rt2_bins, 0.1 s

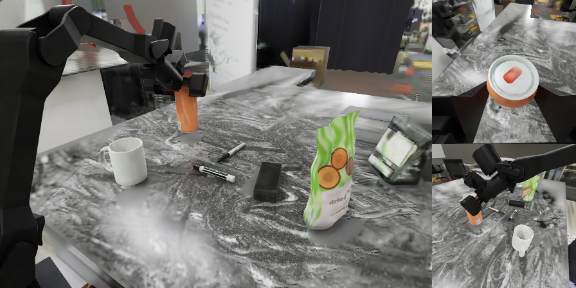R 548 217 152, 72 29 -62, 38 -93 1, 61. Camera 27 -372 373, 66 60 -45, 66 -75 -3

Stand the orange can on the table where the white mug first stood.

0 141 129 123 128 128 127 194
